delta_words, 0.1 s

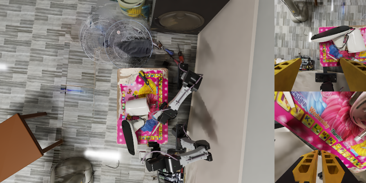R 210 1466 -74, 0 100 0, -67 0 74, 6. L 71 1219 -337, -45 90 0, 3 1 100, 94. Camera 1529, 0 100 4, 100 0 0

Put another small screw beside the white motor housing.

R right 3 down 18 near 9 tipnear 1 ccw 1 close 4 L right 0 tipaway 0 close 1
